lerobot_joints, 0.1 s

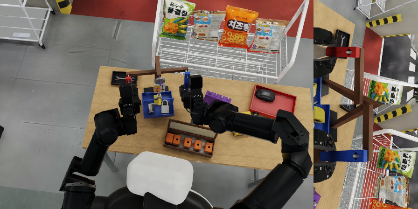R joints 80 -138 -61 -112 -118 -2 -50, 587 -87 181, 76 15 -63, 21 -98 1, 22. L joints -17 16 -14 -126 73 59 78, 537 169 206, 82 15 -56, 19 -98 1, 22. Camera -8 16 1328, 39 2 -92, 9 -100 2
{"right_j1.pos": 80.3, "right_j2.pos": -137.8, "right_j3.pos": -60.8, "right_j4.pos": -111.5, "right_j5.pos": -117.6, "right_j6.pos": -1.6, "right_j7.pos": -49.5, "right_grip.pos": 23, "left_j1.pos": -16.8, "left_j2.pos": 16.2, "left_j3.pos": -14.4, "left_j4.pos": -126.5, "left_j5.pos": 73.2, "left_j6.pos": 58.7, "left_j7.pos": 77.9, "left_grip.pos": 23}

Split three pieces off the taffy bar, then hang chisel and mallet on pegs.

{"right_j1.pos": 80.7, "right_j2.pos": -138.8, "right_j3.pos": -61.0, "right_j4.pos": -109.9, "right_j5.pos": -118.0, "right_j6.pos": -1.5, "right_j7.pos": -48.8, "right_grip.pos": 0, "left_j1.pos": -17.4, "left_j2.pos": 16.4, "left_j3.pos": -14.5, "left_j4.pos": -125.5, "left_j5.pos": 72.5, "left_j6.pos": 58.4, "left_j7.pos": 77.0, "left_grip.pos": 0}
